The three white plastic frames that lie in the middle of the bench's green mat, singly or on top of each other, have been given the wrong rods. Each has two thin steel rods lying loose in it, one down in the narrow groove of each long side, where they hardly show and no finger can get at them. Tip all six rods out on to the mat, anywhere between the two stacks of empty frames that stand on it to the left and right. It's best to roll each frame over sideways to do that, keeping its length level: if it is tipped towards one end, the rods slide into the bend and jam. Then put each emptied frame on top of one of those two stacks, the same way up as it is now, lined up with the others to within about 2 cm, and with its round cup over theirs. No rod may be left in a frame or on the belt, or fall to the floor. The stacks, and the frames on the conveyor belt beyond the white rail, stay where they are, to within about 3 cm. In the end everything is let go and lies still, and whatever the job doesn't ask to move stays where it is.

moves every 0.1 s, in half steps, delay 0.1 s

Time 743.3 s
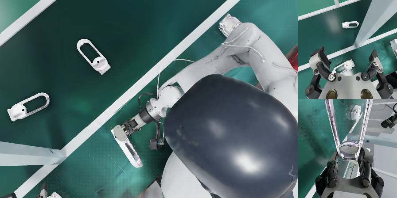C579 R471816270423524441480403486062e578752334 L406778232470557577593498538121e497764163

R433488442471482537490
R455478462471490534490e452554407
R474468478473496530490
R489452491471500528490
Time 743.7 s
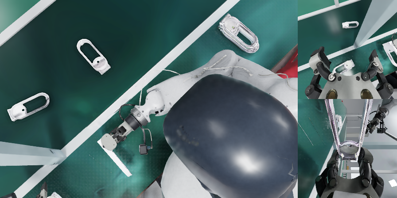C579 R462810263427491432507400506062e567762318 L406778232470557577593498538121e497764163

R494442495473502528490
R498432498473502528490
R498428498473500528490e495522449
R498434498478500524490e495520449
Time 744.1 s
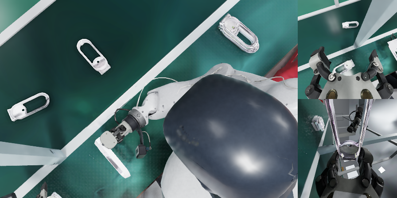C579 R462796262433464436527407525062e564766309 L406778232470557577593498538121e497764163

R494442501478504520490
R496460500485502515490
R496474498491502509490
R498488498
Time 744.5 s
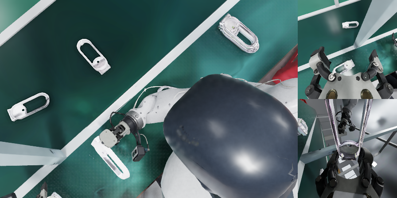C579 R462788263436450442537414534062e563768302 L406778232470557577593498538121e497764163

R500496498
hold
hold
hold
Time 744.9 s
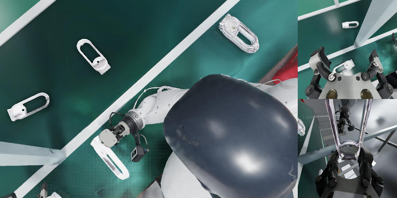C579 R462787263436449442538414534062e565768306 L406778232470557577593498538121e497764163

R520504520507494491490
R542512544514490479490
R571522579527488472490
R586526592531486467490e616464617
R591524603533486465490e613450603
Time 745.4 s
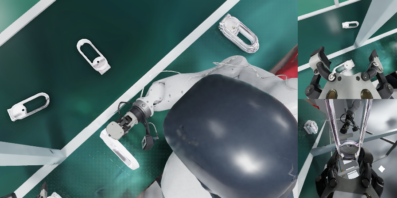C579 R473791273435472429516404523062e579763322 L406778232470557577593498538121e497764163

R589518606533488467490
R589518604535486469490
R589520600537486471490
R589520598537488471490
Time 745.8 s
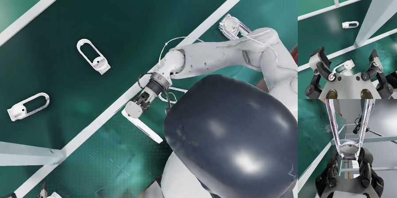C579 R491795293440505420492400500062e596751338 L406778232470557577593498538121e497764163

R589518598537488473490
R592516597536490475490
R592514597536492477490
R594512595536494479490
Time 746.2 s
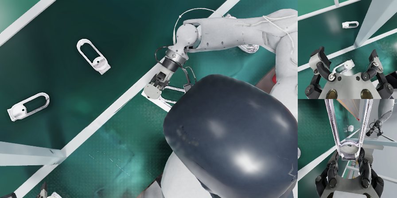C579 R509799311451536420475407473062e608738344 L406778232470557577593498538121e497764163

R594512595536496481490e562456502
R594508593534498483490e567458494
R594506591533502485490
R596506591536504483490
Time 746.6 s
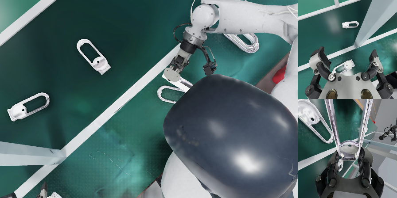C579 R529802329460561432464421451062e620729345 L406778232470557577593498538121e497764163

R596506591534504483490
R594508591534506483490
R594510593534506481490
R594508593534508479490
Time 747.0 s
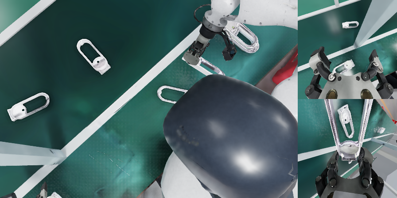C579 R547804347467580450454441434062e631721342 L406778232470557577593498538121e497764163

R592508593534510477490
R592510593532510477490
R592510593532510477490
R592516593530510475490
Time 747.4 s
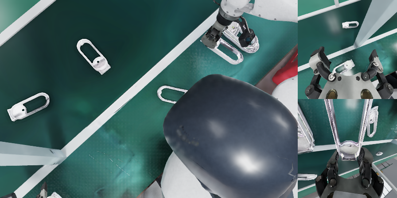C579 R566807366480594474442467426062e636716339 L406778232470557577593498538121e497764163

R590522592530510475490
R577530577526510478490
R568532574526510480490
R554534567522506484490e474468522
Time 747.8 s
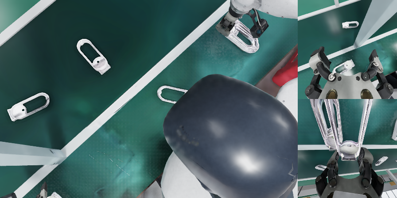C579 R580813379493599490434488426062e636712339 L406778232470557577593498538121e497764163

R545538558517504486490e470478521
R525528532511504491490
R507524511
R506520503
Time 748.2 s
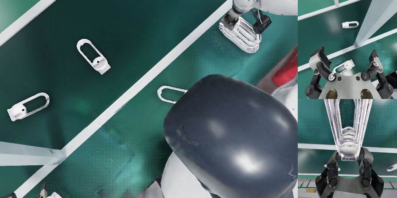C579 R585819387499600499432498427062e632709342 L406778232470557577593498538121e497764163

R506514501
R504508500e487488509
R504504500e489488507
R504498504
